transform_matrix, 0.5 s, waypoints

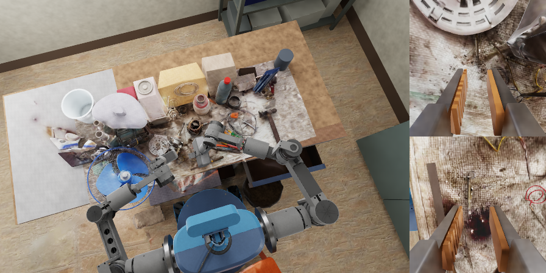R 387 -14 58, 1 22 -97, 100 -3 1, 20. L 422 145 56, 22 -3 -98, 21 -98 8, 15. Camera 175 3 1348, 23 -7 -97, -28 -96 0
right matrix: 0.023 1.000 0.014 0.387 0.974 -0.025 0.224 -0.014 0.225 0.008 -0.974 0.058; gripper: 0.020
left matrix: 0.954 0.205 0.217 0.422 0.217 -0.976 -0.032 0.145 0.206 0.077 -0.976 0.056; gripper: 0.015

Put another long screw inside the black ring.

right matrix: 0.034 0.999 -0.001 0.380 0.974 -0.033 0.224 0.004 0.224 -0.008 -0.975 0.015
left gripper: 0.014
